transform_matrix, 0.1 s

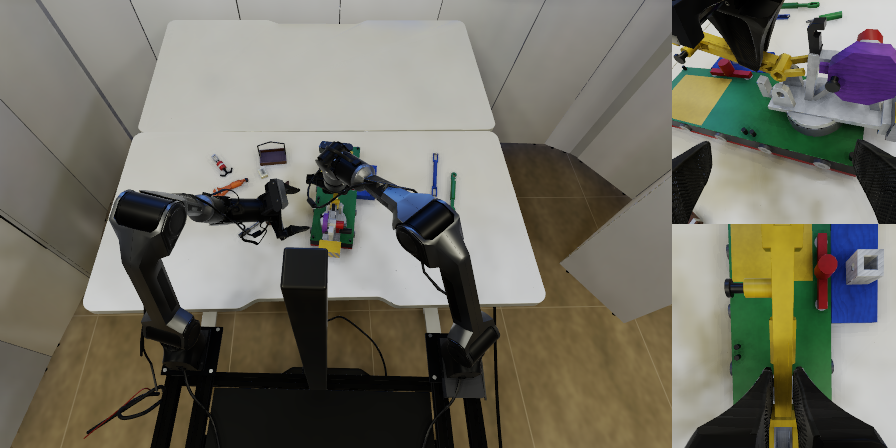R 395 -16 121, 33 -3 -94, -7 -100 0, 12. L 338 79 102, 37 -77 -52, -93 -29 -23, 99. Camera -198 -17 968, 50 0 -87, 3 -100 2
right matrix: 0.942 -0.071 0.328 0.395 -0.066 -0.997 -0.025 -0.016 0.329 0.002 -0.944 0.121; gripper: 0.012
left matrix: -0.025 -0.928 0.373 0.338 -0.571 -0.293 -0.767 0.079 0.821 -0.232 -0.522 0.102; gripper: 0.099

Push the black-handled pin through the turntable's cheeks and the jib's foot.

right matrix: 0.942 -0.076 0.326 0.396 -0.073 -0.997 -0.021 -0.018 0.326 -0.004 -0.945 0.119; gripper: 0.000
left matrix: -0.025 -0.927 0.373 0.338 -0.571 -0.293 -0.767 0.079 0.820 -0.233 -0.522 0.103; gripper: 0.100
